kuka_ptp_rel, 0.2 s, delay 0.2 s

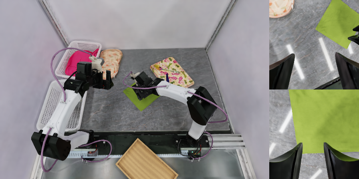R joints 46 102 71 -29 3 10, 284 -12 68, 39 33 -86, 59 -81 -5, 43. L joints -12 67 64 -42 13 -4, 297 197 212, 63 -38 -68, -32 -92 21, 85. Camera -158 11 940, 49 2 -87, -1 -100 -3

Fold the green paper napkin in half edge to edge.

R: PTP_REL {A1 1.32, A2 1.75, A3 1.20, A4 0.51, A5 0.59, A6 0.20}
R: GRIP(41.8)
